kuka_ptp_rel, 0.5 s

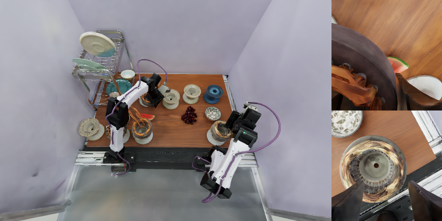R joints -32 37 61 -68 -2 -1, 139 -385 248, 61 -35 -71, -50 -87 0, 56. L joints -30 117 103 -63 9 23, 357 86 126, 13 -25 -96, -81 -59 4, 39. Camera -182 5 961, 50 0 -86, 1 -100 1

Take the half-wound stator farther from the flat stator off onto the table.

R: GRIP(57.0)
L: PTP_REL {A1 -8.14, A2 -2.59, A3 -5.04, A4 1.51, A5 -1.62, A6 -4.76}
L: GRIP(0.0)
